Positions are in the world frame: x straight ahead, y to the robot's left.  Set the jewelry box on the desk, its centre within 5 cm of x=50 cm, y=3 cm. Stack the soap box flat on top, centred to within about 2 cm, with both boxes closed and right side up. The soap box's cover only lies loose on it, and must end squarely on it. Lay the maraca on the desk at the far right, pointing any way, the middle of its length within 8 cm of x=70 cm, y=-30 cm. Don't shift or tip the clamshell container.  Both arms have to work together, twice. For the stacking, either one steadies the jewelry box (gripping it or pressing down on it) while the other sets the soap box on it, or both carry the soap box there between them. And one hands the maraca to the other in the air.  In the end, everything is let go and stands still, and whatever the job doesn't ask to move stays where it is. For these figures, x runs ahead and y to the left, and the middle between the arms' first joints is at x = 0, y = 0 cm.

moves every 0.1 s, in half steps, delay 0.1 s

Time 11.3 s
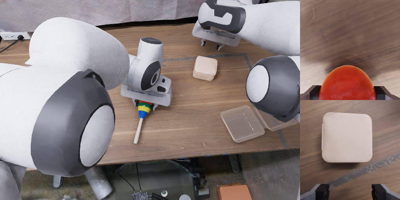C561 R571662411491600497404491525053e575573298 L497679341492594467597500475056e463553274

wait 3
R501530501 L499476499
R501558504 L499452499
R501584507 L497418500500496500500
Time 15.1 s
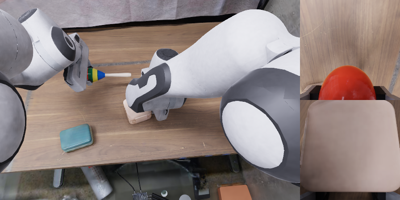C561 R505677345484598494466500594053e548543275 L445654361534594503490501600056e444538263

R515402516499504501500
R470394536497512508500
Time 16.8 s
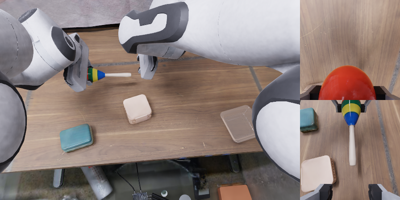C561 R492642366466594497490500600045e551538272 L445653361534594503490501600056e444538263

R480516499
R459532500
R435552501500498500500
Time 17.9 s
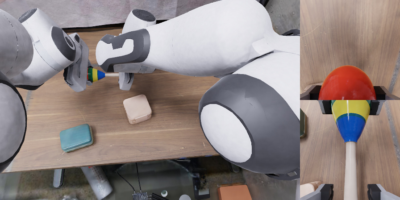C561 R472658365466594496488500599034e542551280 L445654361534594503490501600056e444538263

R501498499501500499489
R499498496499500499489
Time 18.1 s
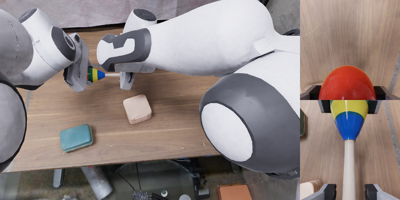C561 R473657366466594496488500599028e542551280 L445654361534594503490501600056e444538263

R500498497499500499490
R503498500500500500489
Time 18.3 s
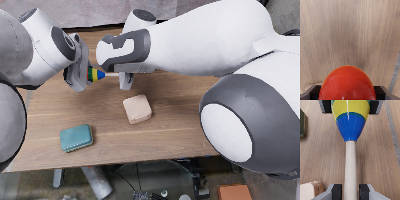C561 R472658365466594495488500599018e542551280 L445653361534594503490501600056e444538263

R503498500501500499492
R501498499501500499495
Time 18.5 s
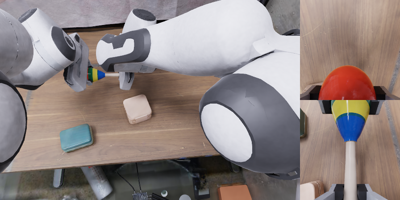C561 R472657365466594495488501599016e542551280 L445653361534594503490501600056e444538263

R501498499501500499495
R501498499501500499504
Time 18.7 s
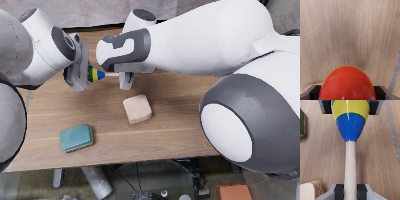C561 R472657365466594495488500599016e542551280 L445653361534594503490501600056e444538263

hold
hold
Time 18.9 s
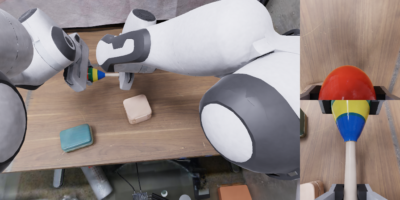C561 R472657365466594496488500599016e542551280 L445653361534594503490501600056e444538263

hold
hold
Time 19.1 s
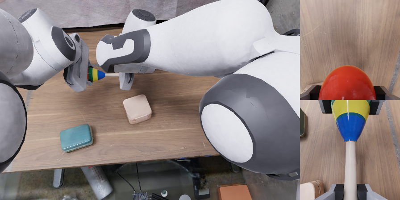C561 R472657365466594496488500599016e542550280 L445653361534594502490501600056e444538263

L499500501501500501523
L499500501501500501523
L500500500500500500516
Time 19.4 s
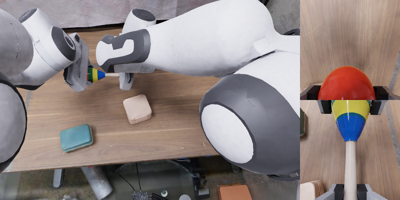C561 R473657365466594496488500599016e542550279 L445654361533594503490500599078e444538263

hold
hold
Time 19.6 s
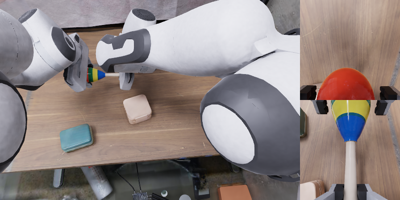C561 R473657365466594496488500599016e542550279 L445654361534594503490501599078e444538263

hold
R528502507 L477490499
R556500510 L452482495
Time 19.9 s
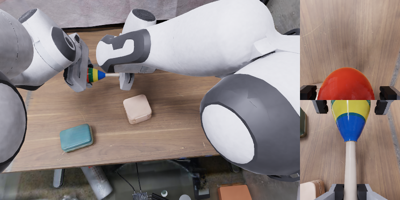C561 R474657365467594496488500599016e543550280 L444653361534594503490501599078e443538263

R600500519 L423478468501498499500
R618498521 L417482443501496499500
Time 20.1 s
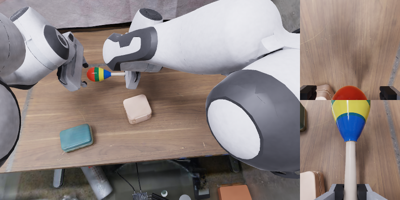C561 R484658368467594496488500599016e546548280 L436651360534594503489500599078e441536261

R623502530499500499500 L438502407501492499494
R622504534 L460518392501488499494
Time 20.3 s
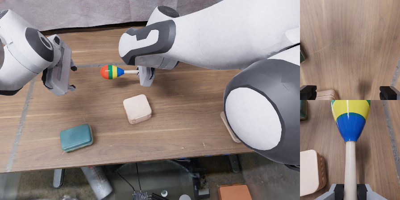C561 R494658370467594496489500599016e550547280 L429650353534594504487501599074e439534258

R619504537 L474528382501486499489
R620502538501498499500 L470524383501488499491
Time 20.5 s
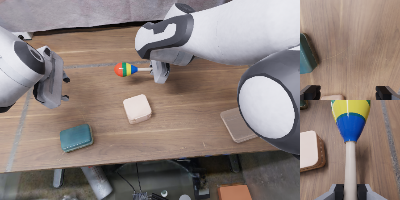C561 R507658374468595496489500599016e555547282 L425653342535594505482501598067e438530252

R622502540 L467520386501488499489
R619504540500500497500 L467522386501488499500
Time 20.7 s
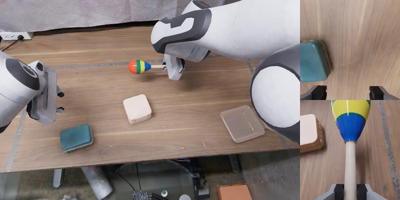C561 R521659378468595497488500599016e560547283 L422655329535593507477501597054e438527247

R620506541 L473524389503488500490
R620506541500498497500 L471522393504488499494
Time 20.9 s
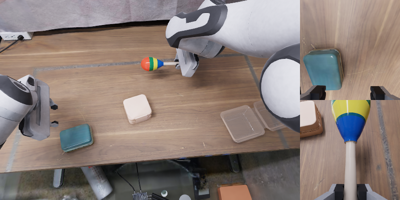C561 R537659383470595497489500599016e566548285 L418659315535593509472501596044e437524241

R620504541 L476516416501490499496
R620506541500498497500 L483512434501492499500
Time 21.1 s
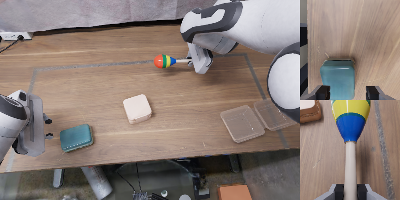C561 R550660388471596497488500599016e570551287 L415661304535593511467501595045e436523238

R622506543 L494504473
R622506543499500499500 L500502492501500501508
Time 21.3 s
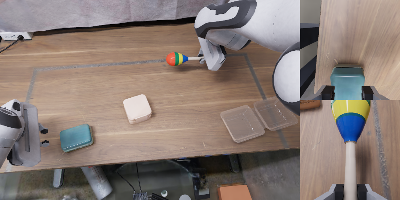C561 R560660391471596497488500599016e574553288 L414661301535593512466501594035e436523236

R591530533 L501498504
R564556525499498499500
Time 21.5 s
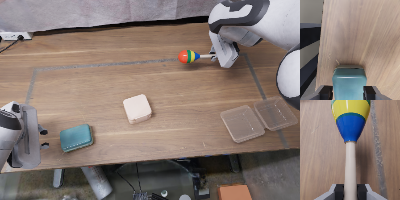C561 R573661395472596497489500599016e578557290 L414661301535593512466500594038e436522236

R521580513
R504582507
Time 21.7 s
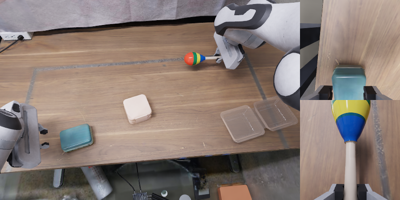C561 R578669396472596496488501599016e580563293 L414661301535593512466500594038e436522236

R497560503
R500544503
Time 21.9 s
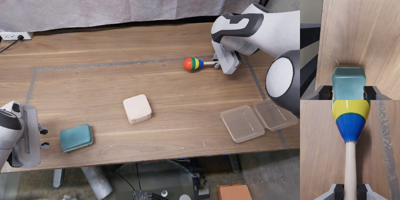C561 R578679396473596496488501599016e581569296 L414661301535593512466500594038e436522236

R501522504
R500512503
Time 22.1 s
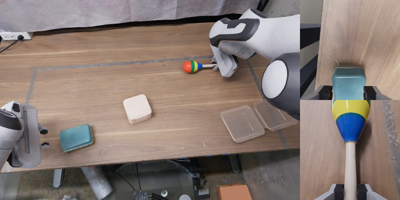C561 R578681397473596496488501599016e581571297 L414661301535593512466500594038e436522236

R499504501
hold
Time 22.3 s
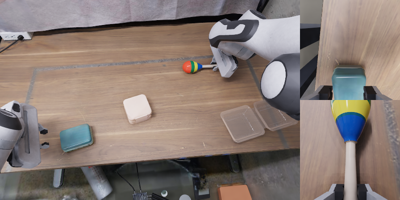C561 R578682397473596496488501599016e581571297 L414661301535593512466500594038e436522236

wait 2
R500502500500500500532
R500502500500500500532
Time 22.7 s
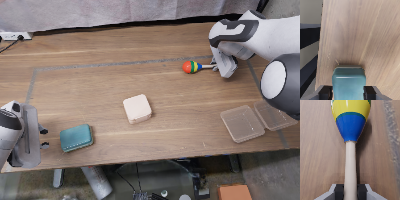C561 R578682397473596496488501599020e581571297 L414661301535593512466500594038e436522236

R501500501500500500523
hold
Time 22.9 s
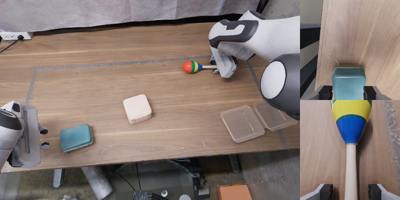C561 R578682397473596496488501599046e581571297 L414661301535593512466500594038e436522236

hold
hold
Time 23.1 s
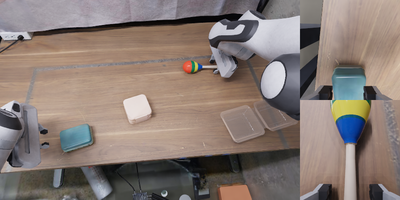C561 R578682397473596496488501599047e581571297 L414661301535593512466500594038e436522236

hold
R500470500
R500440500
R488398490
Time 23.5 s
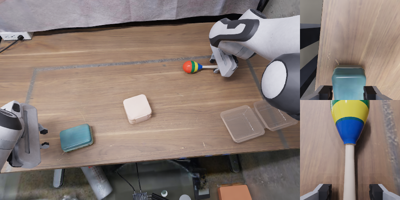C561 R578679398473596496488500599047e581570296 L414661301535593512466500594038e436522236

R477380478
R437412452500498500500
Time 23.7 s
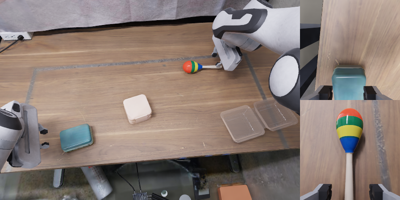C561 R576664396472596496488500599047e580560292 L414661301535593512466500594038e436522236

R406452432500496503500
R384496419500494503500
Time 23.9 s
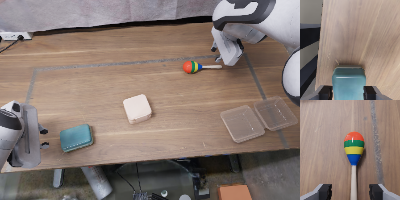C561 R566658390471596495486501599047e577552287 L414661301535593512466500594038e436522236

R390506423
R394504424501496501500
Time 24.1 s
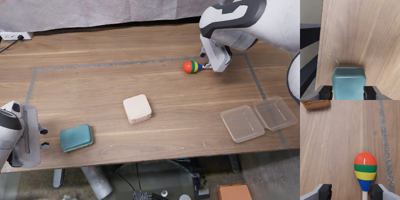C561 R554658382471596494484501599047e573547284 L414661301535593512466500594038e436522236

R392502423500494503500
R391502421500496503495
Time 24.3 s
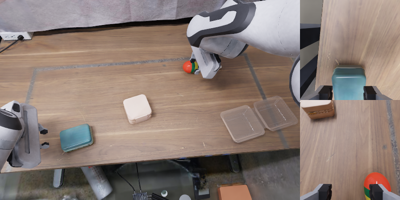C561 R542659374470595493481501598047e570543280 L414661301535593512466500594038e436522236

R394502424500496503495
R394504424501496501500
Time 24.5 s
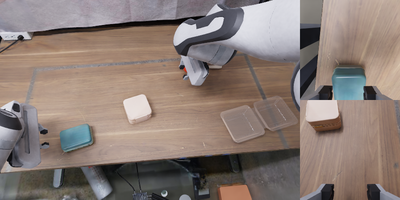C561 R533659368470595493480501598040e567541278 L414661301535593512466500594038e436522236

R391502424500496503500
R392502425500496503500
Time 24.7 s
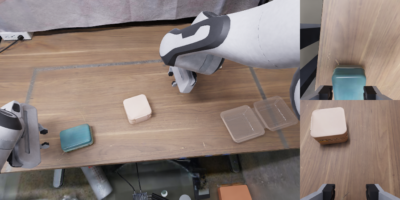C561 R518659359469595492477501597039e563538275 L414661301535593512466500594038e436522236

R394502424500496503500
R395504426501496501500
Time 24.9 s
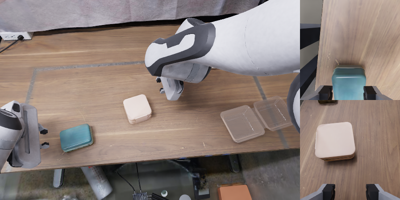C561 R506660351468594491475501597039e559537273 L414661301535593512466500594038e436522236

R392504425500496503500
R392504425500496503500
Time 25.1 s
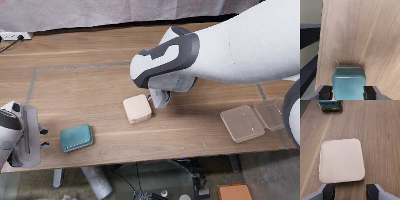C561 R494660343467594490473501596039e556537272 L414661301535593512466500594038e436522236

R394504427500496503500
R394506427500496503500
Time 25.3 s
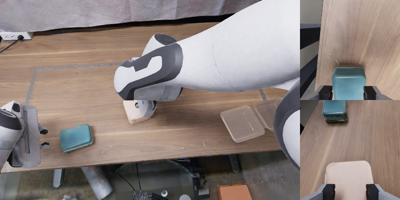C561 R485660337467594489471501596039e553537271 L414661301535593512466500594038e436522236

R392506428
R395506431500498503500
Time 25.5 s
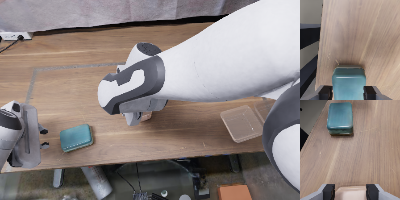C561 R471661327466593488469501595039e547537269 L414661301535593512466500594038e436522236

R395506431500496503500
R417506446501496501500
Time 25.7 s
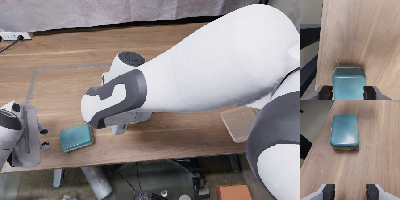C561 R459661319465593487467501595039e543539268 L414661301535593512466500594038e436522236

R438504462
R475502485
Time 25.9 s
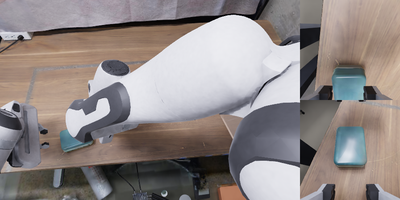C561 R453661315465593487467500594039e540540268 L414661301535593512466500594038e436522236

R496502498
R508504506
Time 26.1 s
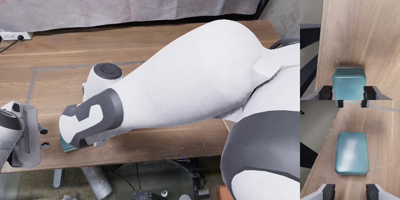C561 R451661314465593488467500594039e539540268 L414661301535593512466500594038e436522236

R504502502
hold
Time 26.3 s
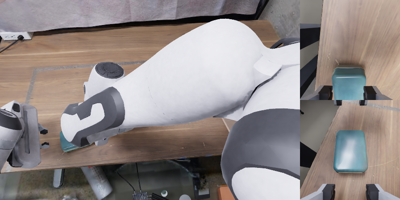C561 R451661315465593488467500594039e539540268 L414661301535593512466500594038e436522236

hold
hold
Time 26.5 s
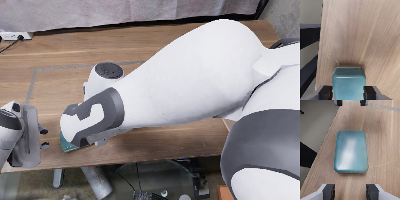C561 R451661314465593488467500594039e539540268 L414661301535593512466500594038e436522236

hold
R503524500 L500524500
R503546500 L499546501
R501574501 L501572504
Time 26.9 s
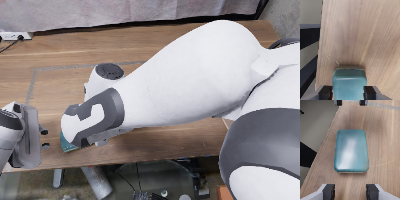C561 R452666314465593488467500594039e538543270 L414666300535593512466501594038e435524240

R498580504 L500578508501502499500
R497568503 L500568506
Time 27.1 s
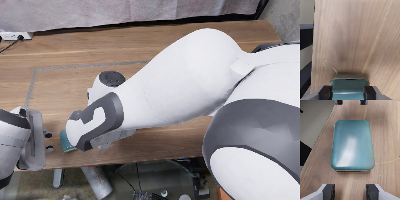C561 R452674314465593488467500594039e536547273 L414674301535593511467501594038e433528248

R497554503 L497556506
R499530501 L500528506
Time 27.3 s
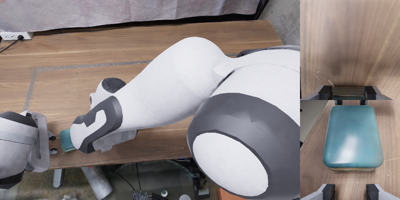C561 R452679314465593488467500594039e535551276 L414679301535593511467501595038e432532253

R499516501 L500514503
R499506501 L499504501
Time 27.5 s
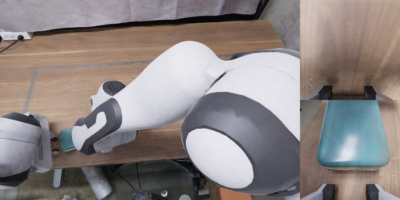C561 R452682314465593488467500594039e534553277 L414682301535593511467501595038e431534255

R499506501 L499506501
R499506501 L500504503
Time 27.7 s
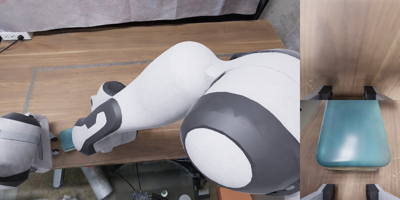C561 R451682314465593488467500594039e534553277 L414682301535593511467501595038e431534255

R500504503 L500502503
hold
